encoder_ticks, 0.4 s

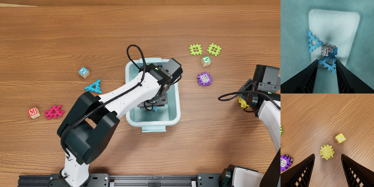R joints -13 81 42 -23 16 28, 295 -370 90, 36 -38 -85, -71 -70 1, 62. L joints -43 115 81 -55 -6 -49, 285 5 61, 9 5 -99, 11 -99 -4, 41. Camera 13 33 896, 34 1 -94, 0 -100 -1
1902,2969,2521,1782,2231,2367,62,1562,3354,2973,1420,1978,1489,41

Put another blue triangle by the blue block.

1901,2950,2540,1774,2226,2362,63,1487,3229,3055,1244,1972,1414,35
